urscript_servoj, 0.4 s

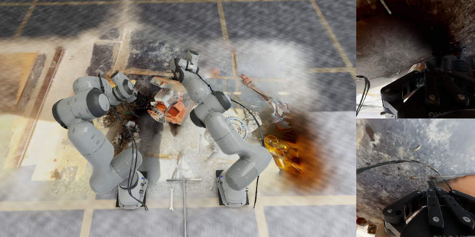R joints -142 -66 145 -60 59 106 -150, 679 26 31, -19 35 -91, -55 -81 -20, 0. L joints 39 26 -38 -127 -17 135 141, 497 224 71, -17 -48 -86, 85 -52 12, 0. Camera -193 16 1232, 46 0 -89, -2 -100 -1
servoj([-2.4740, -1.1602, 2.5357, -1.0489, 1.0211, 1.8519, -2.6266]) # right
rq_move(255) # right
servoj([0.6866, 0.4539, -0.6589, -2.2247, -0.3016, 2.3645, 2.4607]) # left
rq_move(255) # left

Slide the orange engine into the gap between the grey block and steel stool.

servoj([-2.4645, -1.1477, 2.5384, -1.0637, 1.0143, 1.8215, -2.6311]) # right
servoj([0.6905, 0.4357, -0.6756, -2.2545, -0.3318, 2.3713, 2.4558]) # left
